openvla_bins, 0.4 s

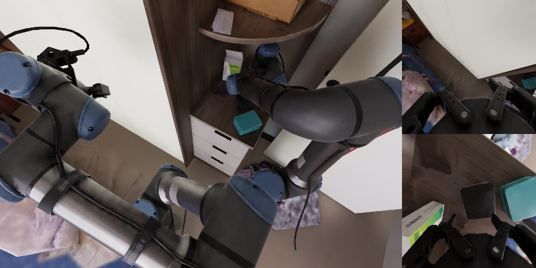R 219 -221 1067, -14 35 93, -3 94 -35, 88. L -352 -114 654, -11 -4 99, 96 -25 9, 87. Camera 1648, 0 -42 -91

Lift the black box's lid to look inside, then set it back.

125 134 125 134 138 108 255 128 128 128 128 128 128 254
